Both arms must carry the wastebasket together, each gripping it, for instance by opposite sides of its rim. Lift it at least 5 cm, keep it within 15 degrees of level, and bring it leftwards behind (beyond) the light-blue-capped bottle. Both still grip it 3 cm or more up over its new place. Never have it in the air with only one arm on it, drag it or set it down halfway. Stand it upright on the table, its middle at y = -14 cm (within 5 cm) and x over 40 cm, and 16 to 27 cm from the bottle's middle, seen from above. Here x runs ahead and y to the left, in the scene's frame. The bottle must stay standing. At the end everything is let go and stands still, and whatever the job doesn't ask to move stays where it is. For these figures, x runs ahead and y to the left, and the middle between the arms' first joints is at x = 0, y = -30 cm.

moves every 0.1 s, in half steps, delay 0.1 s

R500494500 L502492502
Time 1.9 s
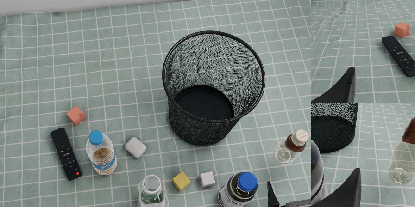C566 R581735303490536593598490515100 L434735286487531594599508511100

R500490502 L502482502500502498500
R499474504501502504500 L507456507499504496500
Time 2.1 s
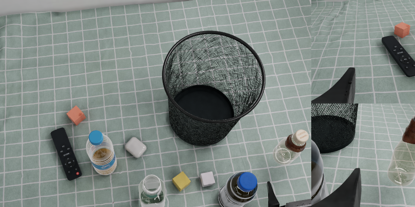C566 R581735303490536593598490515100 L434735286487531594599509511100

R499458506 L512434510498506490500
R500440510501504506500 L517404520496508488500
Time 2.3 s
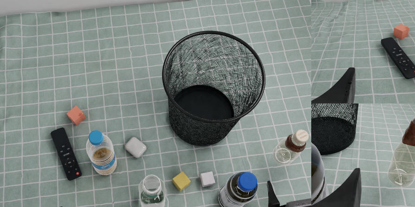C566 R580733304490536593599491515100 L435731286488532594599508511100

R500430514500506510500 L521388529494510487500
R501424520500506512500 L525380543492510485500
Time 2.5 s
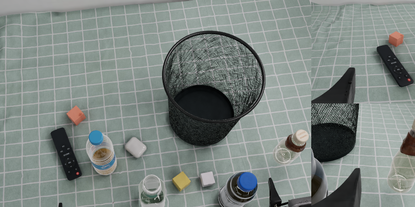C566 R580730304489535593599492514100 L435726287490533594599506509100

R502422524500508512500 L527380555489510483500
R503422530500508512500 L535388569487510482500
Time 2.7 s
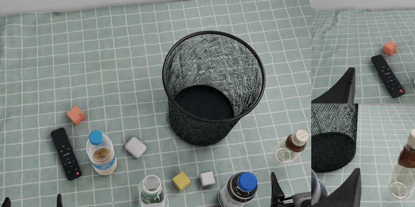C566 R580722306490535593599497512100 L437713292494536593600503505100

R501424532498508512500 L543396582487510482500
R499436535498506510500 L545420580489506483500
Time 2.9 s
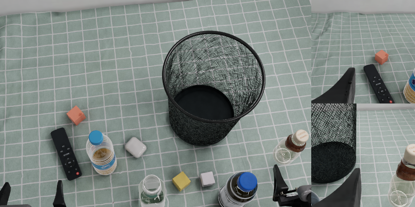C566 R580717308491535593600500510100 L439705296498538592600499503100

R497448535497506509500 L540440575490502487500
R497456533497506509500 L535454569493498491500
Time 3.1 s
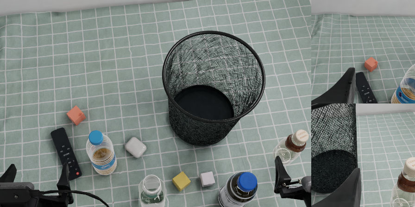C566 R580710311492535593600504507100 L444697304504542590600493499100

R500468524501504506500 L526470549493500495500
R496468527501504506500 L532474550495500495500
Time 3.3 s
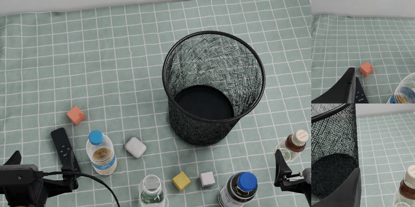C566 R579707314492536593600507506100 L447693309504545589600491500100

R495466535501506506500 L539476557495502495500
R492458542501506508500 L549472567493502493500
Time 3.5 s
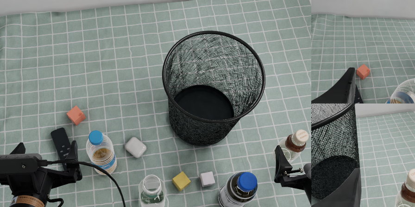C566 R579706315492537593599509505100 L449692313505546589599490500100

R493464531503504506500 L536480549495500495500
R489468534503504506500 L542484546495500495500
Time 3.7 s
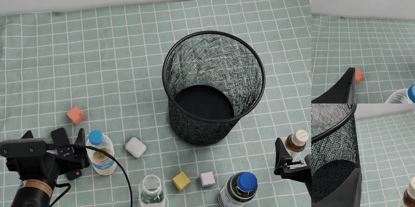C566 R579703318493538592599511504100 L453690319506548587599488499100

R486470539503504508500 L549492553495500495500
R483466547503504508500 L558486562495502495500
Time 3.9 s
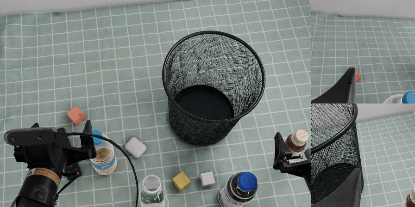C566 R578702321493538592599513502100 L456690323507550586599487500100

R487470534505504505500 L544490546
R486474537503502506500 L547492543497500496500
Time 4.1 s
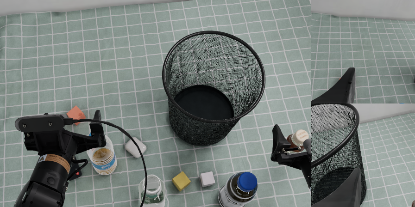C566 R577700324493538592599515501100 L461689328508551585599486499100

R482476541503502508500 L556494546497500496500
R477476546501502508500 L567496554497500494500
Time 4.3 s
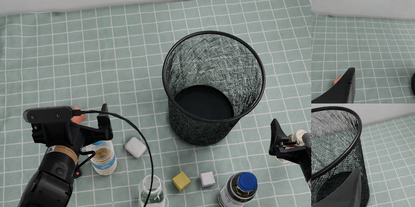C566 R576698327494538592599517500100 L465689331508552585599485499100

R481478535503500506500 L549498539
R479480536503500506500 L550500537
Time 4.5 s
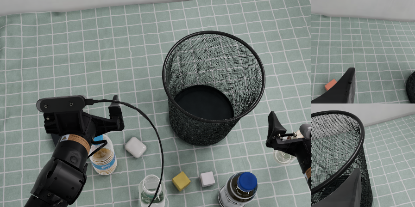C566 R575697330494538592598519499100 L470689335509553584599484499100

R476482540503498506500 L559502539499500496500
R473480547501500508500 L572502545
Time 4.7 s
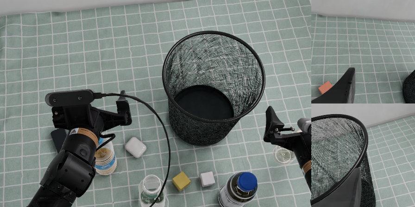C566 R573697332494538592598521498100 L474690338510553584599484499100

R477482536503498506500 L554502534
R477482534503498506500 L555504530500500498500
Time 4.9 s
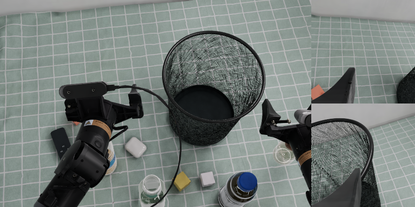C566 R572696336493539592597523498100 L479691342510554584599483499100

R474484539503498506500 L564504533499500496500
R469482545503498508500 L577506537
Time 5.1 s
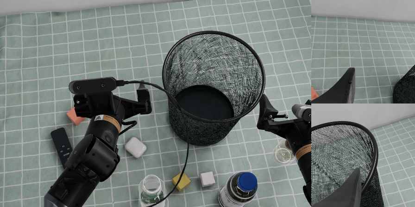C566 R571695338493539592597524498100 L482691344510554584598483499100

R475486534503498506500 L557506526
R477488532503498506500 L552506522501498496500
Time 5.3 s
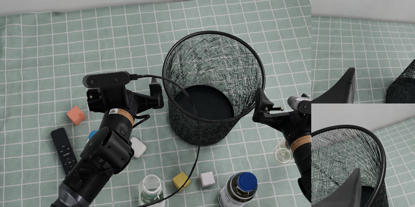C566 R569695341492539592597526497100 L488692347511554583598482499100

R476486530503498506500 L551506518
R474484530503498506500 L553504518
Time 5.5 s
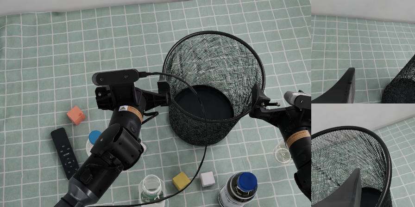C566 R567695344492540591596527497100 L492693349511554583598481499100

R478486528 L549504515
R481488523 L539502514502500498500
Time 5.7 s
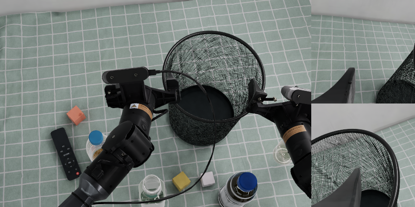C566 R565695346491540591595530497100 L498695351512554583598480499100

R485488519504498501500 L528500510
R486490514 L523498506
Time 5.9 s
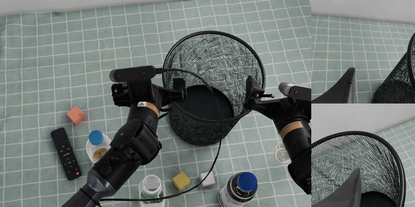C566 R564694348491539591595530497100 L501695352512554583598480499100

R488490514 L523498504
R488490514502498502500 L523498504502498498500
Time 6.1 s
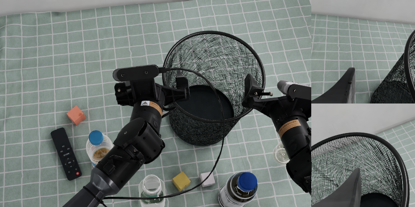C566 R563694349491539592595531496100 L502696352512554583598480499100

R488490514 L521498505
R488488512 L521498505
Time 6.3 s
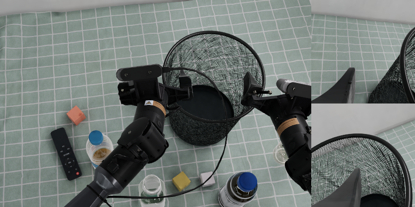C566 R563694350491539592595531496100 L504696353512554583598479499100

R487492510 L519498503
R489492508 L514496502
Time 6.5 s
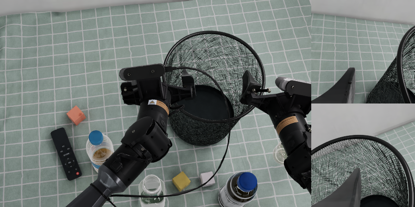C566 R562694350490539592595531497100 L505697353512554583598479500100

R493494507 L508496501
R497494505 L504494501
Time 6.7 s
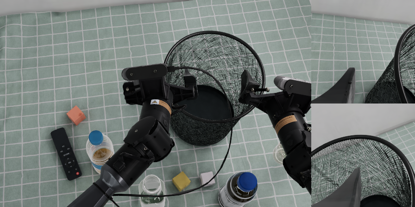C566 R562694351490539592595532497100 L506697353512554583598479500100

R497494505 L504494499
R497494505 L504494499
R497494505 L504494499
R498494502 L504496499
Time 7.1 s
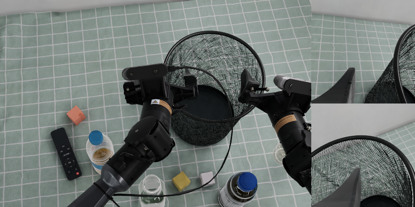C566 R561693351490539592595532497100 L506696353512554584598479500100

R498496502
hold
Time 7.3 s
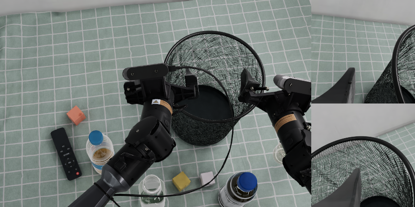C566 R561693351490539592595532497100 L507696353512553584598479500100

hold
hold
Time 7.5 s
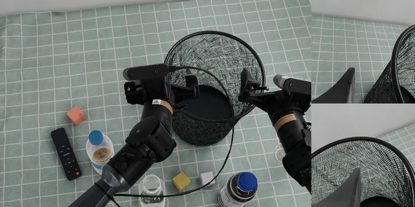C566 R561693351490538592595531497100 L507696353512553584598479500100

hold
R502510512502500502494 L502508512502500500494
R503518522502500502494 L501516522502500500494
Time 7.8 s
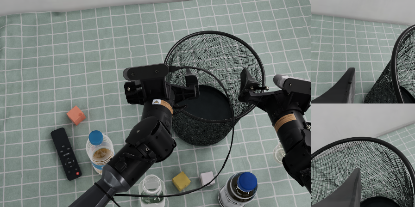C566 R561693352489538592595532498099 L507696353511553584598479500098

R504524526500500500488 L502520528502500498488
R508528523498502500488 L502518526502502498488
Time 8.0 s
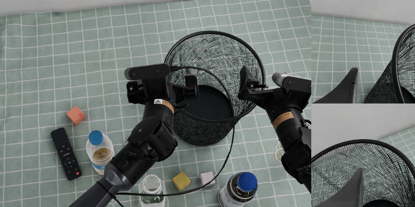C566 R561693354488536592595532499092 L508698355511553584598479500092

R508522515498502498488 L499508520502502498488
R509522509498502500488 L498506514502500498488
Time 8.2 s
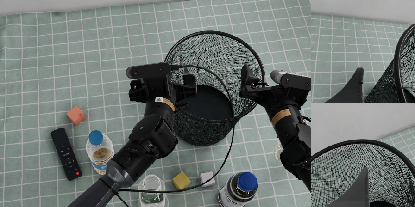C566 R561695356488537592595532499083 L508700356512553584598479500082

R509522507498502498488 L500508512502500500488
R507524507498502500488 L500510512502500500488
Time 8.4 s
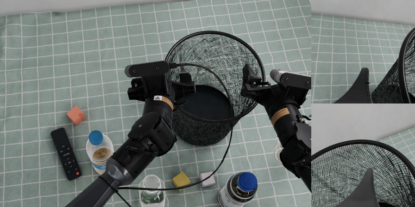C566 R561696356488536592595532499074 L507700357511553584598479500073

R507524509498502500488 L500512512502502498488
R509524509498502500488 L500514512502502498488
